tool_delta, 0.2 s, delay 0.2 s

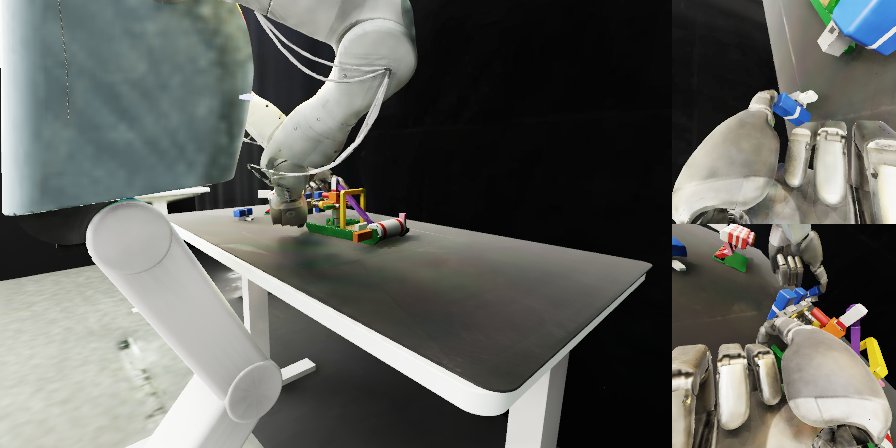R -99 140 932, -2 9 100, 29 -95 9, 0, tips -30 -93 193, -28 -95 193, -18 -75 101, 2 -78 93, 20 -85 82. L 20 126 1099, 76 43 -48, -15 84 53, 58, tips -53 68 199, -54 138 199, -21 77 100, 0 79 94, 18 86 83. Camera 200, 0 19 98, 100 0 0

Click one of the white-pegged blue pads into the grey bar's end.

R500500500r500500500 L507493500522487478457t500500500
